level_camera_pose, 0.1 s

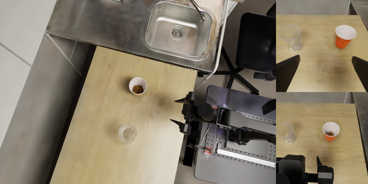R 174 945 140, -78 58 23, 28 0 96, 86. Camera 1186, 0 97 24, 100 0 0
R544736285422558523528500596086

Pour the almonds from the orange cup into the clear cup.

R536742290419553526530500595086
